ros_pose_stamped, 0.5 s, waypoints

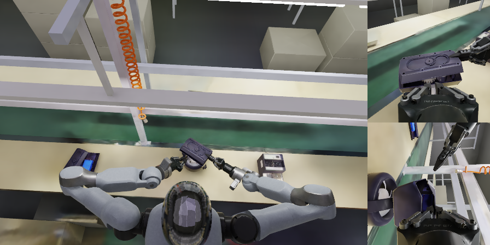R 416 -119 216, 55 83 -10, 9 6 99, 5. L 386 -2 222, 59 -57 -57, -68 -73 1, 12. Camera -87 14 1412, 52 1 -86, 5 -100 2
right_pose: {position: {x: 0.4159, y: -0.1189, z: 0.2163}, orientation: {x: 0.226, y: 0.707, z: 0.645, w: 0.181}}
right_gripper: {position: 0.0050}
left_pose: {position: {x: 0.3858, y: -0.0019, z: 0.2218}, orientation: {x: 0.825, y: -0.323, z: 0.429, w: 0.175}}
left_gripper: {position: 0.0116}

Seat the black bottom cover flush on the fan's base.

right_pose: {position: {x: 0.4164, y: -0.1183, z: 0.2083}, orientation: {x: 0.224, y: 0.709, z: 0.644, w: 0.179}}
right_gripper: {position: 0.0000}
left_pose: {position: {x: 0.4693, y: -0.0107, z: 0.2177}, orientation: {x: 0.837, y: -0.296, z: 0.434, w: 0.153}}
left_gripper: {position: 0.0119}
